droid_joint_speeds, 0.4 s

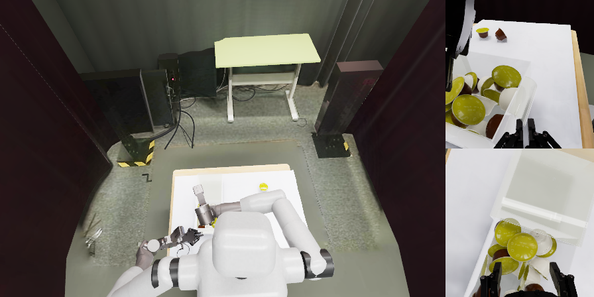R joints 65 -7 -105 -79 128 9 -78, 356 130 133, 41 2 -91, 26 -96 9, 67. L joints 20 48 24 -81 -22 -32 -49, 243 169 75, 25 -91 -34, -96 -27 0, 7. Camera -109 47 1405, 57 -2 -82, -5 -100 -2

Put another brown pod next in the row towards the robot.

[-0.09, -0.06, -0.10, 0.24, -0.10, 0.01, 0.20, 0.04, 0.00, 0.00, 0.00, 0.00, 0.00, 0.00, 0.00, 1.00]
